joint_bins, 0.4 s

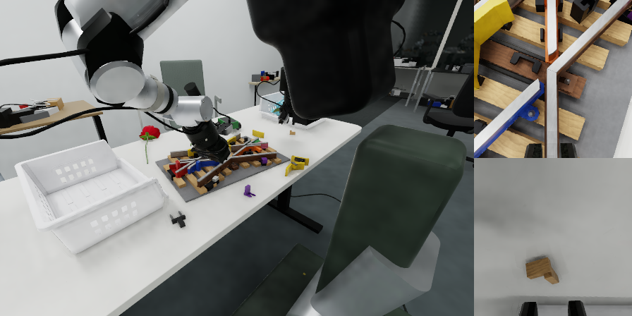R joints -26 -70 49 -99 -33 57 -141, 267 -429 79, 16 -25 -96, 96 25 10, 25. L joints -44 51 -72 -101 45 33 101, 236 77 71, 11 -49 -86, -97 -22 1, 14. Camera -295 509 447, 62 -62 -48, -70 -71 0

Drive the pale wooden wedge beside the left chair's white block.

117 126 147 135 134 122 126 70 128 128 128 128 128 128 128 38
